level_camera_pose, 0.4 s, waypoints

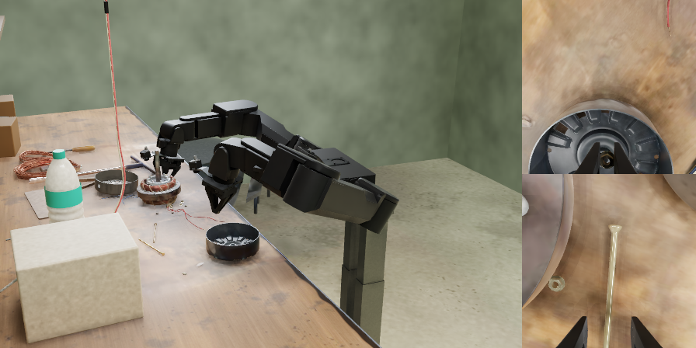R -323 725 1917, -18 97 -17, -69 0 72, 26. L -116 638 1485, -22 97 12, 51 1 86, 9. Base. Camera 750, 0 34 94, 100 0 0
R419681729482597483431500572026 L471660621478597512551501586009 B500500500

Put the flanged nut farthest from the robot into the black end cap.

R419681729481597483431500573028 L474663619479597512551500586000
